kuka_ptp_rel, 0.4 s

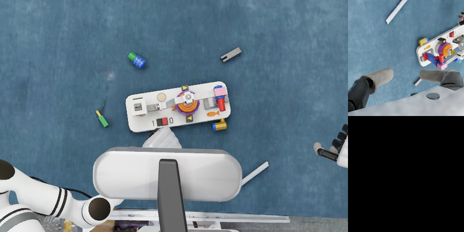R joints 0 -78 91 -53 157 106 52, 257 -305 289, 10 43 -90, 14 89 44, 35, tips -2 91 128, -16 122 152, -14 79 81, -30 80 71, -46 83 61. L joints -43 -90 -8 -124 34 57 103, 255 78 79, -14 1 -99, 66 -75 -10, 24, tips -1 91 123, 21 115 146, 18 80 82, 34 81 71, 54 79 71. Camera 199 41 1120, 15 0 -99, 1 -100 0

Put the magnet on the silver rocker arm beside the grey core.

R: GRIP(40.4)
L: PTP_REL {A1 -13.61, A2 8.33, A3 -12.39, A4 0.31, A5 -31.14, A6 -0.06, A7 -4.53}
L: GRIP(0.0)
